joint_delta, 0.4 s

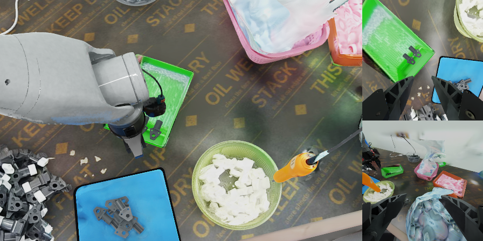R joints -146 -45 171 -101 33 26 79, 257 -508 298, 71 40 -58, 51 -86 3, 79. L joints 150 77 -126 -107 -105 40 -4, 351 61 100, 2 -1 -100, -97 -25 -2, 39. Camera 92 -20 824, 37 -3 -93, -9 -100 0

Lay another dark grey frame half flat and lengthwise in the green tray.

L434523566351869358360501
